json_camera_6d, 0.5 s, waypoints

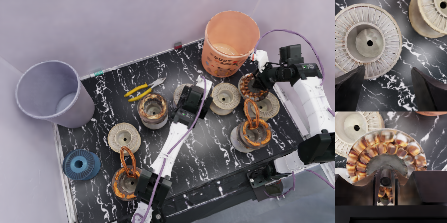R 379 -123 940, -46 -6 89, 61 -75 26, 16. L 117 -31 960, 30 -36 88, 90 42 -13, 73. Camera 1045, 0 -31 -95
{"right": {"position": [0.379, -0.123, 0.940], "rotation": [-0.653, -0.654, -0.382, 0.605, -0.754, 0.256], "gripper": 0.016}, "left": {"position": [0.117, -0.031, 0.960], "rotation": [0.324, -0.834, -0.446, 0.898, 0.420, -0.133], "gripper": 0.073}}

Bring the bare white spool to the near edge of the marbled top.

{"right": {"position": [0.379, -0.122, 0.943], "rotation": [-0.652, -0.661, -0.372, 0.608, -0.749, 0.265], "gripper": 0.000}, "left": {"position": [0.132, -0.054, 0.968], "rotation": [0.362, -0.782, -0.507, 0.852, 0.498, -0.160], "gripper": 0.073}}
